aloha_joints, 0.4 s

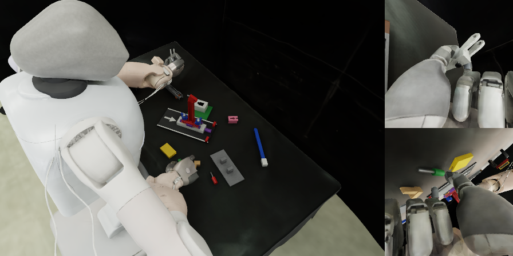R joints 24 -75 5 127 -108 -43 -39, 259 -143 37, 23 57 -79, -91 41 3, 28, tips -46 -79 199, -43 -114 198, -22 -78 97, -3 -80 91, 16 -85 80. L joints 38 -34 40 72 127 36 3, 578 369 97, 46 89 -1, 89 -46 2, 19, tips -41 82 194, -41 112 195, -25 78 97, -3 80 93, 15 86 83. Camera -18 -594 950, 36 49 -79, 80 -61 -1
[0.665, -0.588, 0.694, 1.250, 2.221, 0.636, 0.045, 0.20, -0.041, 0.082, 0.194, -0.041, 0.112, 0.195, -0.025, 0.078, 0.097, -0.003, 0.080, 0.093, 0.015, 0.086, 0.083, 0.418, -1.317, 0.083, 2.213, -1.890, -0.750, -0.681, 0.29, -0.046, -0.079, 0.199, -0.043, -0.114, 0.198, -0.022, -0.078, 0.097, -0.003, -0.080, 0.091, 0.016, -0.085, 0.080]

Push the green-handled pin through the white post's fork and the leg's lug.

[0.665, -0.588, 0.694, 1.250, 2.221, 0.636, 0.045, 0.02, -0.041, 0.082, 0.194, -0.041, 0.112, 0.195, -0.025, 0.078, 0.097, -0.003, 0.080, 0.093, 0.015, 0.086, 0.083, 0.348, -1.244, 0.153, 2.158, -1.918, -0.725, -0.690, 0.31, -0.046, -0.079, 0.199, -0.043, -0.114, 0.198, -0.022, -0.078, 0.097, -0.003, -0.080, 0.091, 0.016, -0.085, 0.080]
